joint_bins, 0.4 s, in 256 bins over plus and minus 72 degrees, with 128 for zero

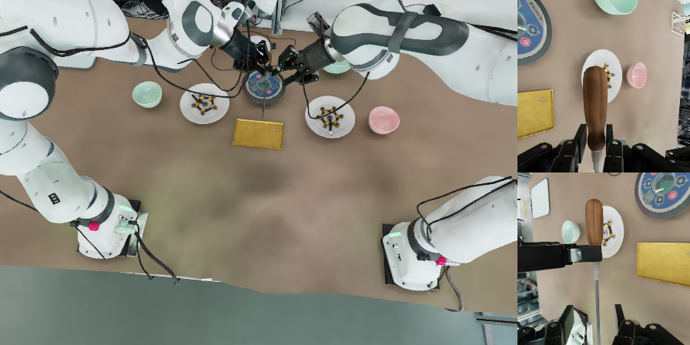R joints 45 -5 -1 -127 56 142 4, 385 -29 356, -1 70 -71, 2 -71 -70, 49. L joints -45 6 3 -119 -59 144 1, 449 19 315, 2 -70 -72, 0 -72 70, 24. Camera -230 -12 1044, 40 3 -92, 9 -100 1

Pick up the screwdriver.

128 128 128 128 128 128 128 140 128 128 128 128 128 128 128 0
